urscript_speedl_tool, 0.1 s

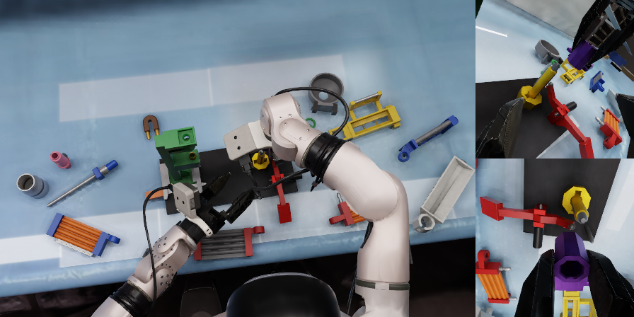R 68 827 256, 2 100 -2, -30 2 95, 24. L 1 856 194, 70 8 71, 58 -65 -49, 79. Camera 952, 0 96 28, 100 0 0

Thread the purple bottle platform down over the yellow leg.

speedl(in_tool([0.039, 0.013, -0.011, 0.01, 0.00, 0.17]), a=5) # right
rq_move(255) # right
speedl(in_tool([0.000, 0.000, 0.000, 0.00, 0.00, 0.00]), a=5) # left
rq_move(11) # left
